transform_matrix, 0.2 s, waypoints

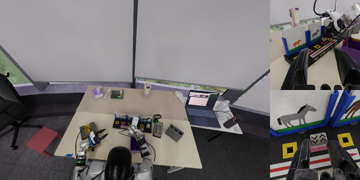R 386 -58 73, 72 -14 -68, -21 -98 -3, 26. L 253 173 154, 64 -77 1, -77 -64 1, 39. Camera -56 -62 1019, 67 3 -74, 8 -100 3
right matrix: 0.660 -0.209 0.722 0.386 -0.160 -0.978 -0.136 -0.058 0.734 -0.026 -0.678 0.073; gripper: 0.026
left matrix: 0.002 -0.770 0.638 0.253 0.009 -0.638 -0.770 0.173 1.000 0.007 0.005 0.154; gripper: 0.039

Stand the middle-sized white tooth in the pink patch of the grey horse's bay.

right matrix: 0.660 -0.209 0.722 0.385 -0.161 -0.978 -0.135 -0.060 0.734 -0.028 -0.679 0.070; gripper: 0.000
left matrix: 0.005 -0.768 0.641 0.253 0.009 -0.641 -0.768 0.173 1.000 0.010 0.004 0.154
